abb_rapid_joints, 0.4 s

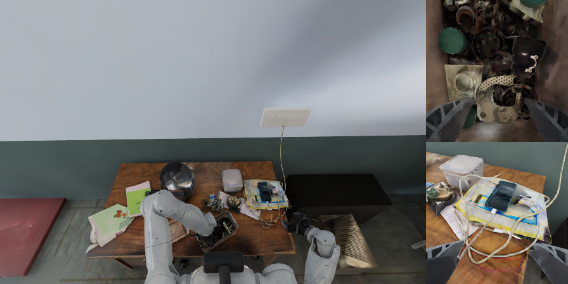R joints -111 -67 138 -113 -2 38 70, 354 -412 180, 74 30 -60, 38 -93 0, 79. L joints 161 79 -123 -111 -123 30 17, 287 65 44, -1 -2 -100, -89 -46 2, 62. Camera -71 31 1301, 68 -1 -74, -2 -100 0
T_ROB_R: MoveAbsJ [-111.3,-66.6,137.8,-113.3,-2.2,37.6,70.3], vmax, fine, tool0;
T_ROB_R: g_MoveTo 78.8;
T_ROB_L: MoveAbsJ [160.6,79.0,-122.6,-111.3,-122.8,29.8,17.2], vmax, fine, tool0;
T_ROB_L: g_MoveTo 62.0;

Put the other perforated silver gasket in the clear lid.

T_ROB_L: MoveAbsJ [161.3,80.7,-121.0,-110.3,-122.4,28.3,16.4], vmax, fine, tool0;
T_ROB_L: g_MoveTo 54.2;
